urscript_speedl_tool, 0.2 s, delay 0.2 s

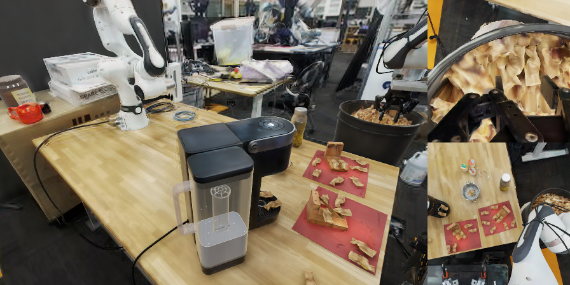R 735 380 833, 0 100 0, -91 0 40, 49. Camera 542, -1 50 87, 100 2 0

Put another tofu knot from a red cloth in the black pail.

speedl(in_tool([0.002, 0.000, 0.002, 0.00, 0.00, 0.00]), a=5)
rq_move(117)
